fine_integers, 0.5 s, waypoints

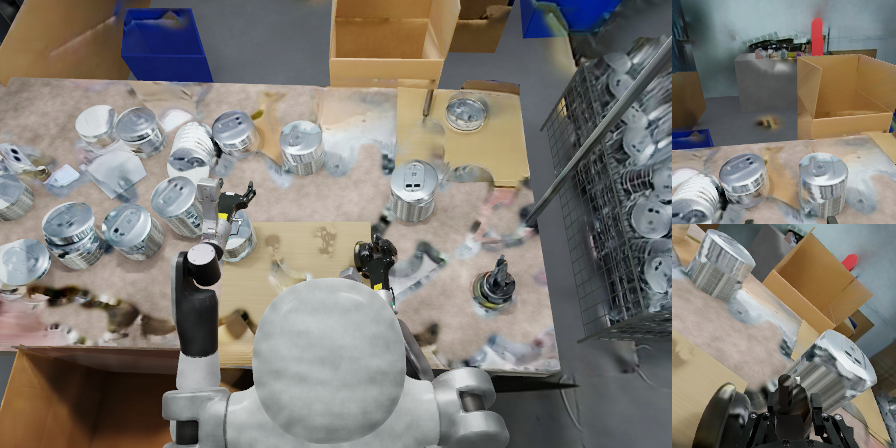R 435 -133 148, 99 -2 -14, 8 -77 63, 31. L 563 223 312, 94 -16 -29, -17 -98 -1, 69. Camera -34 -21 1328, 42 0 -91, -5 -100 -2
43495,-13274,14811,19653,6896,16863,3097,56254,22267,31177,24421,-2265,18130,6940

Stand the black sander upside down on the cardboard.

45068,-8286,13309,24974,2373,21162,0,56255,22267,31177,24421,-2265,18130,6940
